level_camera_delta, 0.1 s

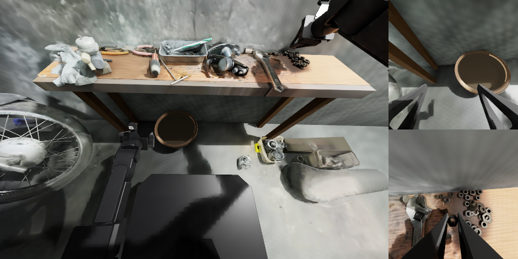R 416 201 518, 5 79 62, 100 0 -8, 19. L -258 501 260, -10 51 86, 98 17 1, 99. Base. Camera 267, 2 87 50, 100 -3 0

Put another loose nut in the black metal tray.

R500497498500502500489 L500500500500500500499 B500500500
